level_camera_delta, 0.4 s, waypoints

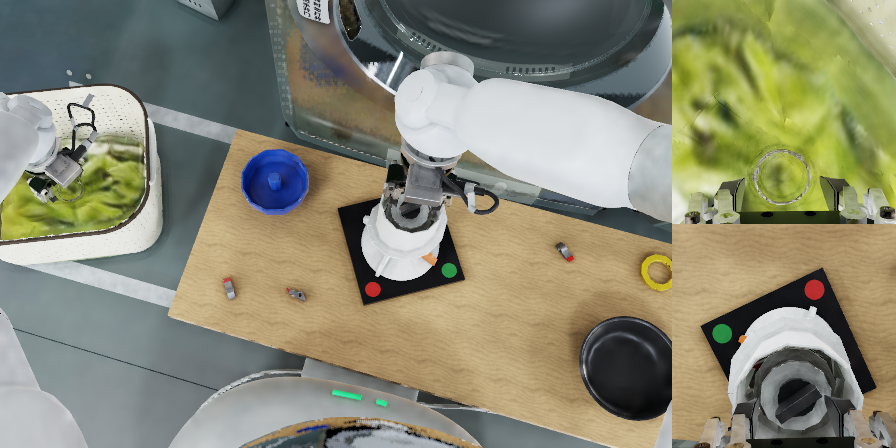R 115 942 348, 1 100 0, -99 1 16, 49. L -506 1190 479, -14 98 10, -60 0 -80, 57. Camera 1264, 0 95 32, 100 0 0

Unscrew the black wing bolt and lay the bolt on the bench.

R498498500501578501501 L500500500500500500501
